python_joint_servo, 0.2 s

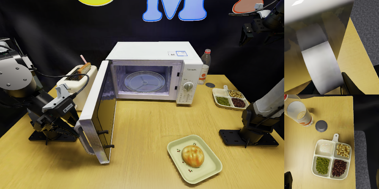R joints -13 76 98 -84 -5 -12, 270 -448 309, 47 -2 -88, 0 -100 2, 98. L joints -130 36 38 -47 -18 -17, -101 204 177, -21 -70 -68, -96 29 0, 22. Camera -326 6 483, 79 4 -61, 4 -100 -2
right.servo_j([-0.233, 1.330, 1.712, -1.473, -0.091, -0.213])
right.gripper.move(0.098)
left.servo_j([-2.276, 0.632, 0.665, -0.827, -0.306, -0.291])
left.gripper.move(0.022)

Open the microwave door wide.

left.servo_j([-2.276, 0.633, 0.664, -0.825, -0.307, -0.290])
left.gripper.move(0.021)
